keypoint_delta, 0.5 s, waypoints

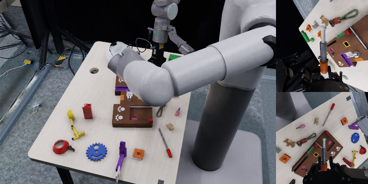R 70 767 839, -10 94 -34, -69 -31 -66, 24. L 13 796 874, 27 70 67, -59 67 -46, 22. Camera 984, 0 72 69, 100 0 0

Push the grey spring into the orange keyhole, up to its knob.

R517477547488495486484497506 L499499497511484512485512492
